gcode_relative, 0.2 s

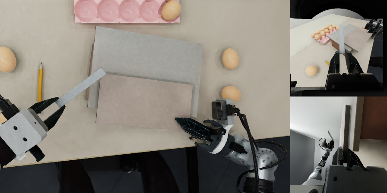R 259 -69 79, 44 90 -1, -1 0 -100, 8. L 292 181 135, 56 -73 -38, -79 -61 1, 14. Camera 305 200 699, 1 -30 -95, 0 -95 30

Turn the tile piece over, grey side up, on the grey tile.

T1 G91 G1 X-3.8 Y-6.0 Z0.5 A0.0 B-0.2 C-3.2 S0.0
T2 G91 G1 X0.0 Y0.0 Z0.0 A0.0 B0.0 C0.0 S0.0
